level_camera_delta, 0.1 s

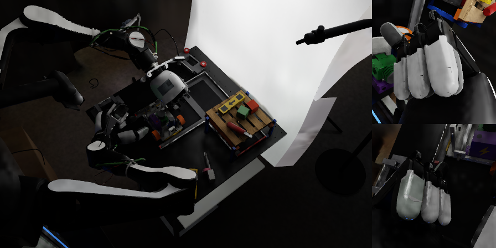R -157 1081 637, 74 63 23, 54 -36 -76, 63, tips 35 114 72, 37 27 79, 23 74 6, 39 72 -7, 54 70 -20. L -44 1088 741, -14 99 -5, 60 4 -80, 37, tips 35 -105 75, 36 -42 78, 19 -74 13, 34 -73 -1, 48 -73 -14. Camera 1142, 0 86 51, 100 0 0

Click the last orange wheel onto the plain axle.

R524500453481501524496t500501500i500499500 L502495503501500499506t500501500i500499500r500500500
